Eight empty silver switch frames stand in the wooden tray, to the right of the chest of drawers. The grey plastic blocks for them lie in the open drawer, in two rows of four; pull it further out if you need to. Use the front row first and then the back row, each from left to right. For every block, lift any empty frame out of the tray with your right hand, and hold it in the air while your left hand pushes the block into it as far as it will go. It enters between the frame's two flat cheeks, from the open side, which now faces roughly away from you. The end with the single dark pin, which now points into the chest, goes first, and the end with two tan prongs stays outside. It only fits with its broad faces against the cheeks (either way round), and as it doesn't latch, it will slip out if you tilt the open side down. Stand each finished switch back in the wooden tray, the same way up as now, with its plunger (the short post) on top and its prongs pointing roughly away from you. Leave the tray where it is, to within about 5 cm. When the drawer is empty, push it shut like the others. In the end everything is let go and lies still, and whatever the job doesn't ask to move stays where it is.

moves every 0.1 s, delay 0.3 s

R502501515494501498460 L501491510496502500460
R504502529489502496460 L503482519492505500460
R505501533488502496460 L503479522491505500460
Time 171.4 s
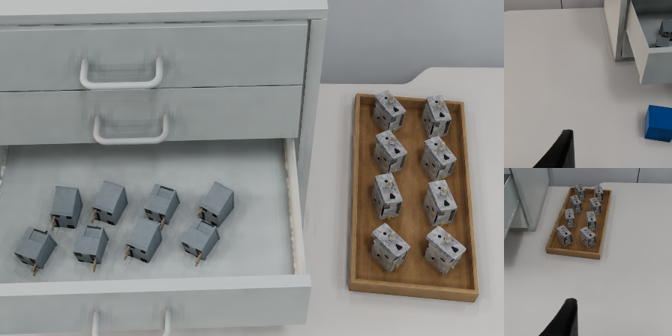C552 R569615284492550586600502507100 L422617282503549587600499497100

R506499538492503495473 L504478526492504501464
R505500541493502495486 L505481530492504501477
R505502545493502494500 L506482534491504502491
R505503546494501493500 L509486536491505502500
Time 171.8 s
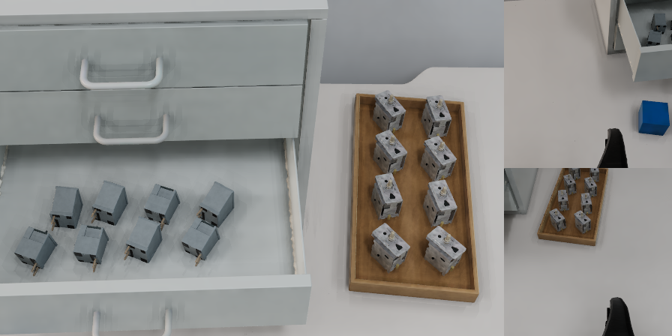C552 R570617291495561579600500506047 L423613287508557582600499492047

R504505547496500492500 L510490538491504502500
R503507547497500493500 L511493539491503502500
R502504536499499495500 L508494530494501501500
R499506536500498496500 L509497530494501501500
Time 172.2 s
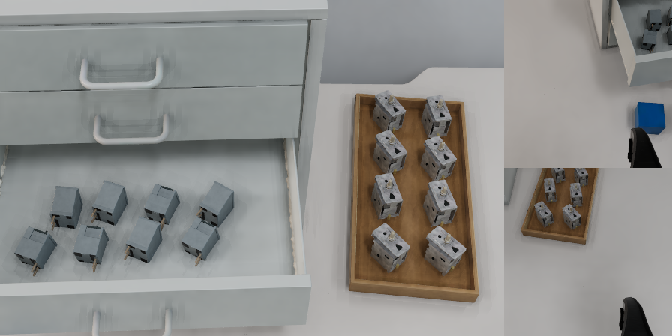C552 R572620304500569572600495504039 L426609297510567573599500486031

R498509538501497495500 L511501533493502502500
R497512543501496495500 L514503539491503502500
R497508535501497496500 L511502532494502502500
R494509535502496497500 L512505531494502502500
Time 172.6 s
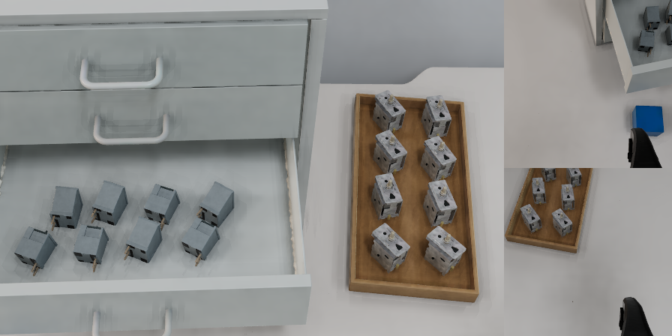C552 R572623314503572569599491505039 L428608305510574567599501484031

R493513536502495497500 L514509532494502502500
R491516540502494497500 L515512536493502502500
R492512533502495497500 L512509529495501502500
R489513531503494498500 L512512528495501502500
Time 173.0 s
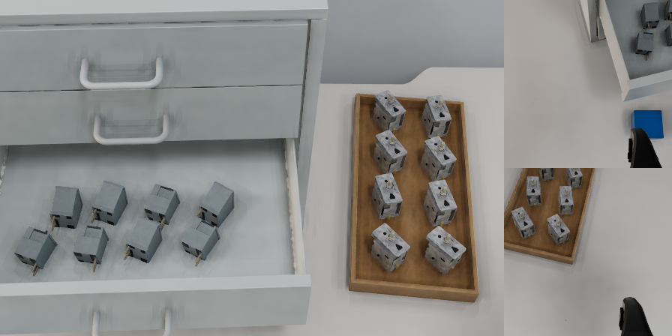C552 R571629326504574567599486509039 L433611317510581558598502480031

R485517532503492499500 L514515529494502502500
R482521535503490500500 L516518533493502503500
R485516529503492500500 L513515526495502502500
R483517526503491501500 L513517525495501502500
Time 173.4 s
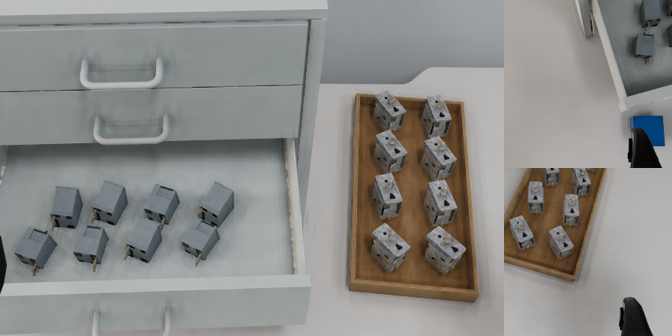C552 R569636336502574568597483515039 L437617326508587549598503478031

R479520526503490502500 L514520525495501502500
R475525527503489504500 L516524528494502503500
R480518522503491503500 L513519523496501502500
R477519518503489504500 L511521520496501502500
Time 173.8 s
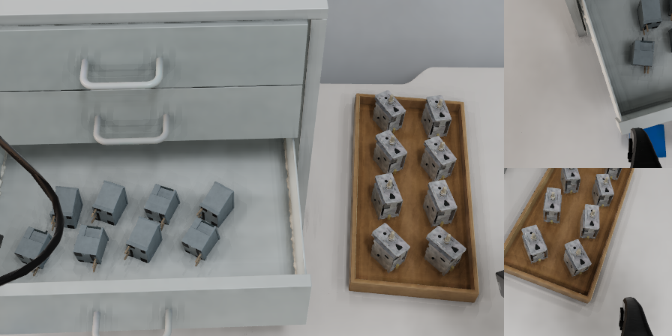C552 R565642344497573568596483522039 L440622333506590543597504476031

R473521517503488506500 L511524519496501502500
R470525516503488507500 L512526520495501502500
R475520514502490506500 L510522516496501501500
R478516510502491506500 L507519512497500501500
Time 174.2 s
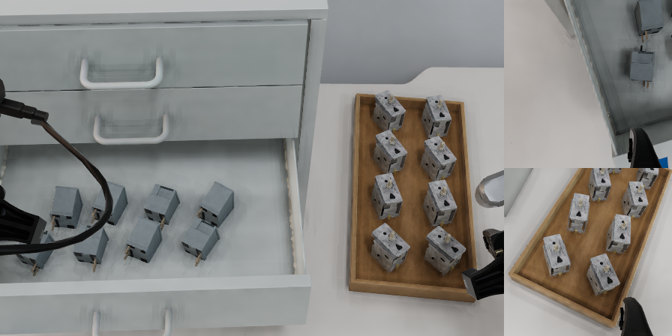C552 R558652351486572568594487533039 L445631340504594535596506473031

R479513507502492506500 L505516509
R481512505501493506500 L504514507499500500500
R484510504501494505500 L503512506499500500500
R486507504501495505500 L502511504
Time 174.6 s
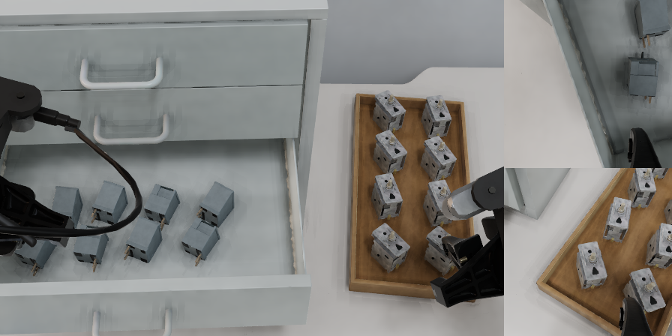C552 R550659354474570567590493542039 L447639344502596529596507472031

R488505503501495504500 L502510504499500501500
R489505503501496503500 L502510504
R490505503501496503500 L502510503499499500500
R490505503501496503500 L502509503499499500500
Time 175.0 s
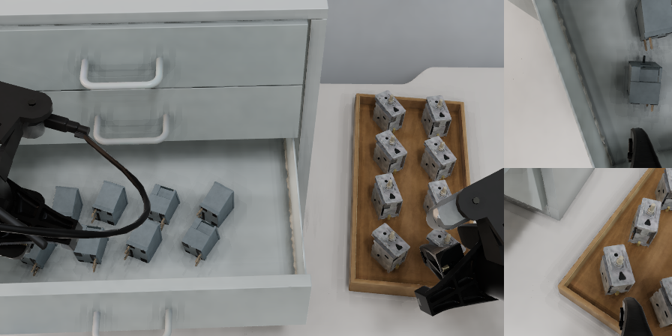C552 R546663354467569565588497547039 L448643345502596528596507472031

R490504503501496503500 L502509502
R492502503501497502500 L502507502
R495501503 L502504502
R496500503 L501503501
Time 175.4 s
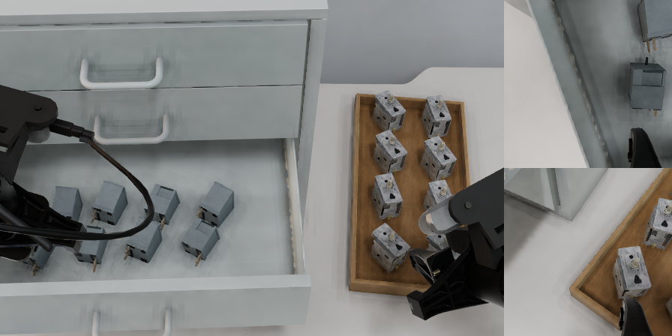C552 R544665354463568564587500550039 L448645345501596526596507472031

R496499502 L501503501
R497499502 L501503501
R497499502 L501503501
R497499502 L501503501
